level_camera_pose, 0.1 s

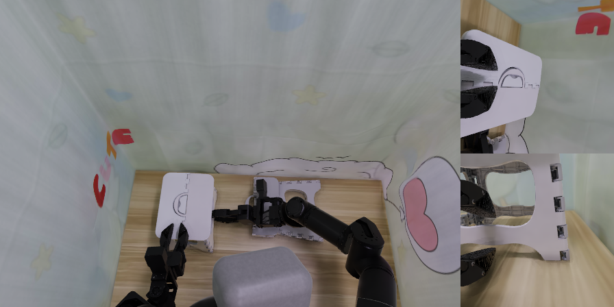R -76 1228 321, -92 40 5, 40 92 -2, 48. L -179 1042 243, 3 46 89, 99 -11 3, 23. Camera 1276, -1 90 43, 100 1 0
R481807330408540505540592498048 L455761311503546589599489503023

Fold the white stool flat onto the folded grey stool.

R481807330409541504541591498048 L456764300504541591599487501022
